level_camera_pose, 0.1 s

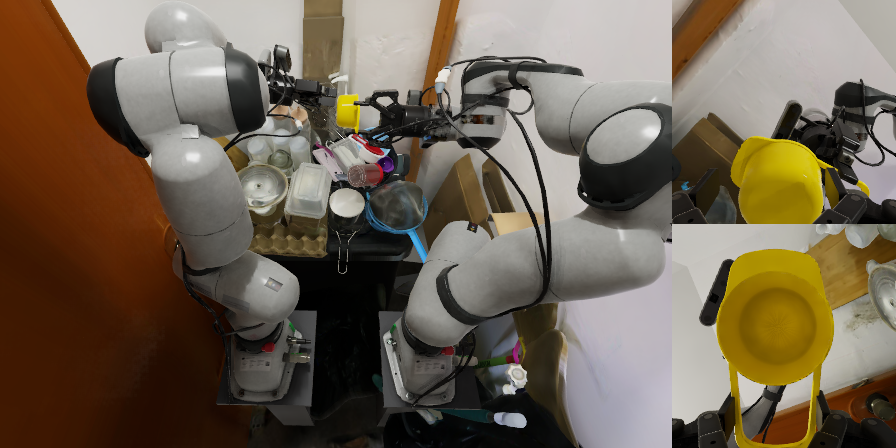R 38 522 724, -100 -4 7, -6 93 -37, 66. L -7 525 810, 99 15 -7, 6 -73 -68, 89. Camera 959, -1 80 60, 100 2 0
R510630431400496507494593463066 L498631453599515493506427432089

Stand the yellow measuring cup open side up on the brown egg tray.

R498635421405521478528590466025 L490623463591542494518449416090
